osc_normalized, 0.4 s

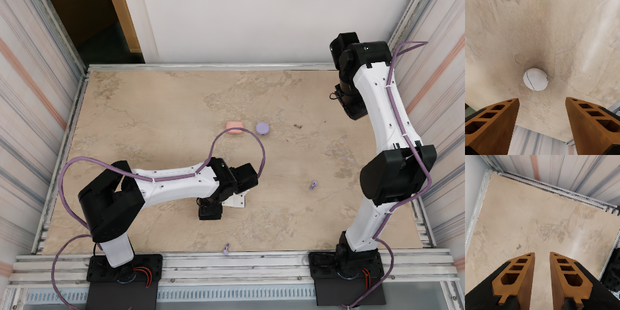R 360 -325 249, 18 -37 -91, -94 -33 -5, 19. L 178 82 63, 25 22 -94, -97 -2 -26, 62. Camera -177 17 950, 49 -1 -87, -2 -100 1

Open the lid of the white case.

[0.000, 0.000, 0.000, 0.000, 0.000, 0.000, 0.59, -0.016, -0.004, 0.010, -0.093, -0.228, 0.357, -0.35]
